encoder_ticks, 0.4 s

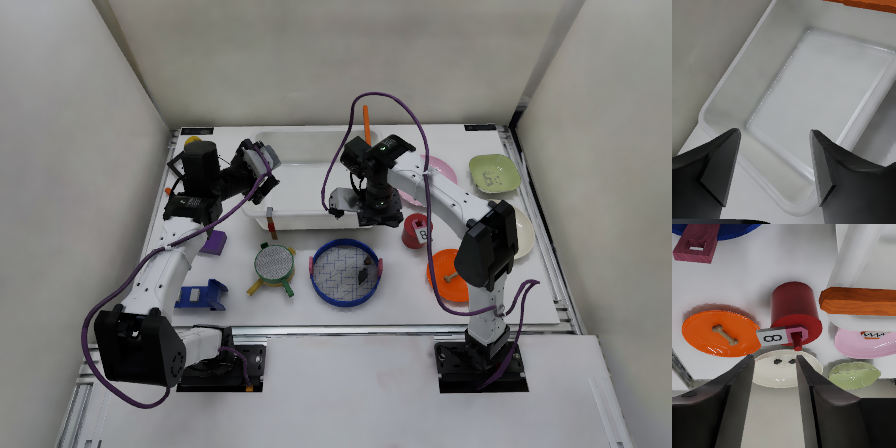R joints 40 113 108 -85 3 -56, 297 -102 171, 6 -4 -100, 99 12 6, 34. L joints -6 69 59 -13 36 40, 362 183 276, 68 -67 -31, -73 -55 -41, 57. Camera -201 36 959, 52 0 -85, -1 -100 0
2508,3330,3281,1083,2088,1408,34,1977,2835,2717,1898,2455,2503,57

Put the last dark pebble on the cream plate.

2624,3342,3274,1074,2111,1274,34,1977,2835,2717,1898,2455,2503,57
